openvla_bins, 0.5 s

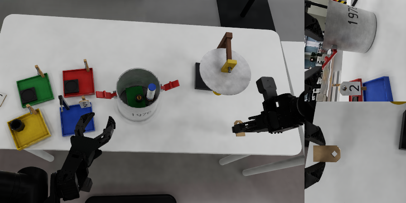R 332 109 945, -22 30 93, 97 0 23, 35. L -168 48 832, 19 -65 74, -98 -21 7, 49. Camera 962, 8 -36 -93

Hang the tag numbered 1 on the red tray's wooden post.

98 123 108 148 89 96 0 165 133 98 146 155 172 153
